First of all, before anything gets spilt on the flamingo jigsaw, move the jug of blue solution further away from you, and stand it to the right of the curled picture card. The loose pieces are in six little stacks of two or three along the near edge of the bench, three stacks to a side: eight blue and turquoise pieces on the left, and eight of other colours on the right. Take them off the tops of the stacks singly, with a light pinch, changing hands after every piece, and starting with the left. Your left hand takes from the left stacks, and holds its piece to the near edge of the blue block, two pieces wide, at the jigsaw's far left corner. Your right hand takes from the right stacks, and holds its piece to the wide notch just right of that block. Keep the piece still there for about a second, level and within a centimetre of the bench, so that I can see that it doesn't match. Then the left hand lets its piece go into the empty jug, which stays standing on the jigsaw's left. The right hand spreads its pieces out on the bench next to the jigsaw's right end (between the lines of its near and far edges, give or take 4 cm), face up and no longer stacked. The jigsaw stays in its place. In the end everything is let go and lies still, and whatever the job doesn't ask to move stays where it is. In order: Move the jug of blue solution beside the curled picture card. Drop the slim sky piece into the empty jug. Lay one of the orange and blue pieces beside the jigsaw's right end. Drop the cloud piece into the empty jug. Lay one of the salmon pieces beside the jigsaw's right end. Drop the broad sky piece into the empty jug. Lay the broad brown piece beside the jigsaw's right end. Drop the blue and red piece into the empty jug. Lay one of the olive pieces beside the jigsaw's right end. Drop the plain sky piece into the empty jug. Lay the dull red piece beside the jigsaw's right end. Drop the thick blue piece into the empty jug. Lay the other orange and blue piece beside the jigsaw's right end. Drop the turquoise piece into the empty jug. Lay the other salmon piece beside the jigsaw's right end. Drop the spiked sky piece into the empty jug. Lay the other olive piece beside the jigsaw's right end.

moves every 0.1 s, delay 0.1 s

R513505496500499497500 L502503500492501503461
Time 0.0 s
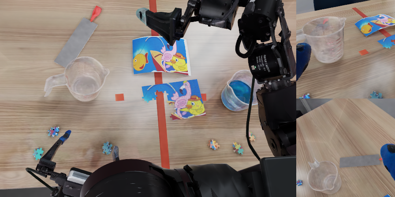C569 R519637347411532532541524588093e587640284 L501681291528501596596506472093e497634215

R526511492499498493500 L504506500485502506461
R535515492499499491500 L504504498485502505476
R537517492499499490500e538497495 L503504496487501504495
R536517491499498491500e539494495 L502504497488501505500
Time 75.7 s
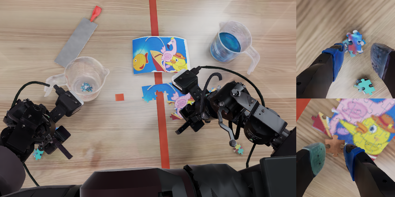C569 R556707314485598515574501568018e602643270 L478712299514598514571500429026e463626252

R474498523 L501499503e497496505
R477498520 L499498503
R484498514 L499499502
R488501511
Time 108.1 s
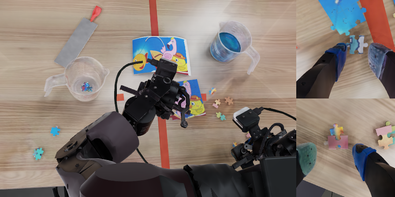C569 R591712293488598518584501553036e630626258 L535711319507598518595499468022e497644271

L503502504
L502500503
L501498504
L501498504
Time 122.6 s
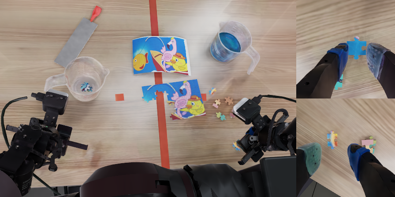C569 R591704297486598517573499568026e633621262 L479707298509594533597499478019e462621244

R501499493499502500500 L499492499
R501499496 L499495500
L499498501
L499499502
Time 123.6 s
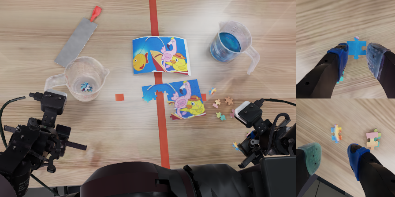C569 R591704295486598516575500567026e633620261 L479705298508594533598499478019e461620244

R500506500 L510500505
R500511500 L520500509
R500515499 L532500514
R498515499 L537500517
R498511498 L529499515
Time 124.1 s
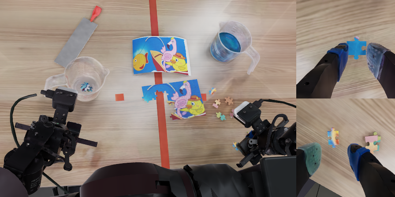C569 R592708296486598517576500566026e632622261 L485706300507595532598500479019e463624245

R498508498 L529499515
R498508499 L531500516
R499509499 L539499518
R498507499 L540498520
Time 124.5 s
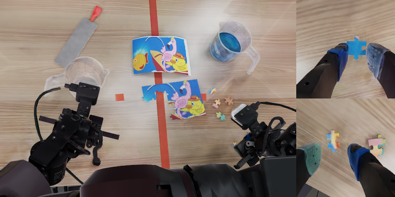C569 R591711295486598516576500565026e631624261 L496706304507595532598500479019e468630248

R499505499 L539498520
R498505499 L539499520
R499504499 L525499514
R499502499 L526499513
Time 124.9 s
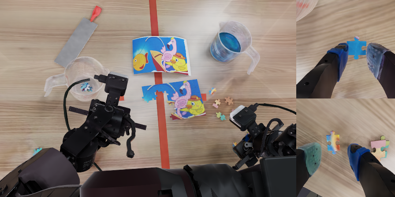C569 R591713295486598516576500565026e630625261 L509706309508594532598499479019e474637253

L529500515e524515512
L538499518e530517515
L527498513
L523498513
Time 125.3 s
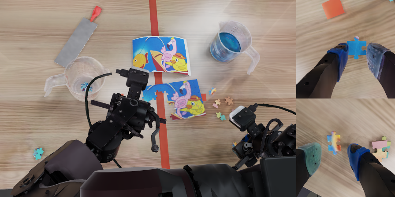C569 R591713295486598516576500565026e630625261 L522706314509594532597498478019e483643258

L523500513
L528499513
R499501499 L519498510
R499501499 L513501508e517505502
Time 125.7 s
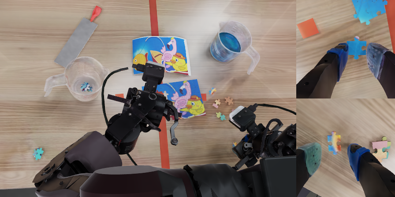C569 R591713295486598516575500566026e630625261 L530707318509594533598498478019e490645262

L511504507e518506501
R500501499 L514505504
L512506501
R500501499 L508504502
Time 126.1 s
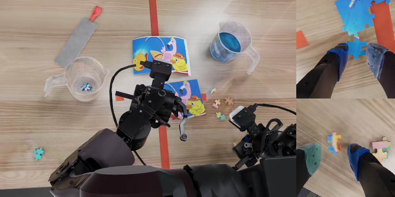C569 R591713295486598516575500566026e630625261 L534708320508594532598499479019e495647263

R500501498 L506504503
R500501499 L505505503
L504506504
L503505504
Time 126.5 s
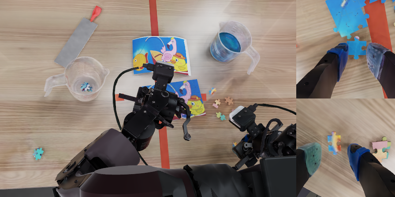C569 R591713295486598516575500566026e630625261 L536711320508595532598499479019e498647264

L502502503
L502499503
L502498503
L502498503
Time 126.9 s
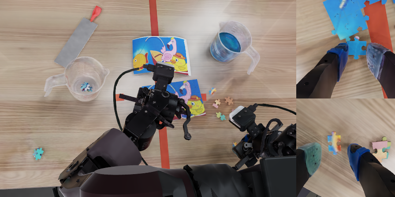C569 R591713295486598516575500566026e630625261 L536712320508594532598499479019e499647264

L502498503
L502498503
L501499502
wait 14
L496489501
L492478502
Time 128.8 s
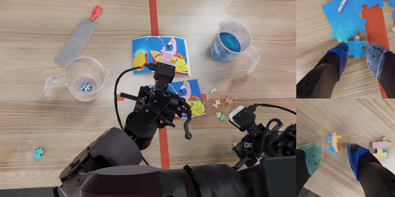C569 R591713295486598516575500566026e630625261 L537711321508594532598499478019e498647264

L483471505
L474472506
L476478505
L476477505e487496495
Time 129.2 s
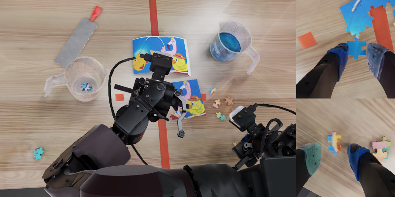C569 R591713295486598516575500566026e630625261 L531701322509594533597499477019e492645264

L475475504e486496495
L472474505
L469479503
L466480505
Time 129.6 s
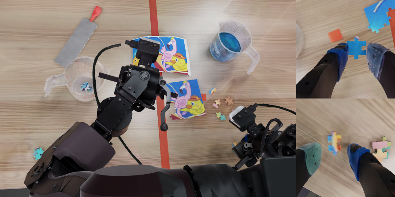C569 R591713295486598516575500566026e630625261 L522692324509594533597498477019e486643263

L464481507
R499501499500500500495 L463488507
R499501499500500500495 L460494507
R500501500500500500495 L460497506
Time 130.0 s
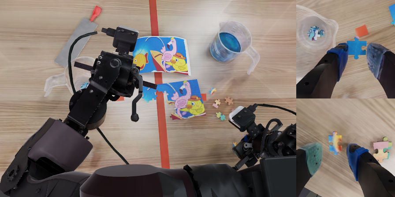C569 R591713295485598516575501566023e630625261 L510686326510594532597498476019e479639262

R501501500500500500495 L462507506
R501501500500500500495 L466515505
R501500500500501499495 L478521501
R501500500500501499495 L490522499
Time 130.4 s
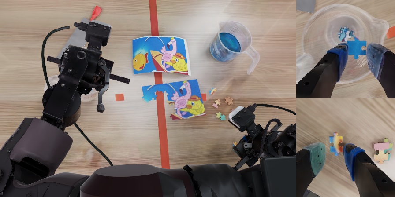C569 R591713295485598516575501566017e630625261 L497689329509594533597499477019e475636261

R501500500500500500495 L497514497499499501514
R501500500500500500495 L501507496499500500509
L500503497
L500502497
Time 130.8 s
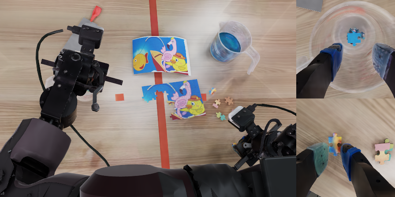C569 R590713295485598516575501566012e630625261 L495693330508594534598500478029e475637261

L500502497
L500502497
L500501498
L499489497
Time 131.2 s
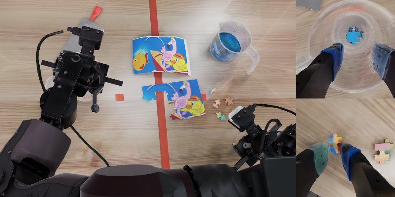C569 R590713295485598516575501566012e630625261 L495694329508594533598500478028e475637261

L498476496
L490478486499500501500
L482486475498501501500
L484495475497501501500
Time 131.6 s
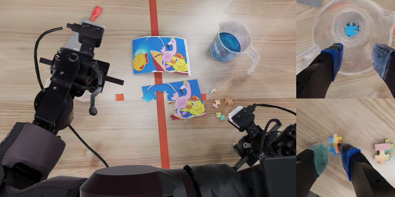C569 R590713295485598516575501566012e630625261 L494686326509594533597499477028e472634258

R501495500 L484501474497501502500
R502490499 L483503470497501501500
R501488498 L482505468497501501500
R500485497 L481511469497502502500
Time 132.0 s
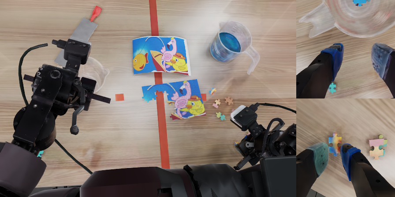C569 R592711295486598517575499566012e631624261 L488686315508595529597499476028e466629250

R501481496 L483516468496502502500
R502481497 L484517470496501501500
R501489497 L484518471496501501500
R500496498 L482520470496501502500
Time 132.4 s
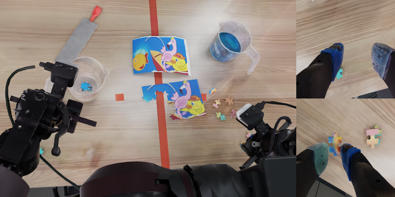C569 R592706294486598517575500566012e633620261 L483691306509596527596499473028e463624243

R498498498 L484519471496501501500
R497498499 L487516475496501501500
R497499499 L488513480497501501500
R497499499 L490511484
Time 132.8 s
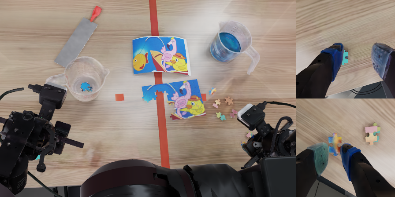C569 R593705294486598517575499566012e634619261 L477698295508597523596498472028e462620239

R498499499 L491509486498501501500
R498499499 L494506491
L494504494
L495504494
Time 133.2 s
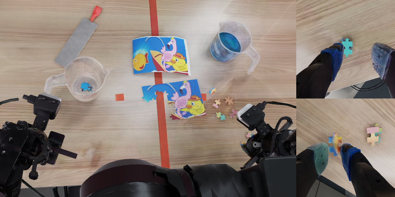C569 R592705294486598516575500566012e634619261 L474701291508597521596498471028e462619237

L495504493499500501500
L495504493
L495504494499501501500
L495505493
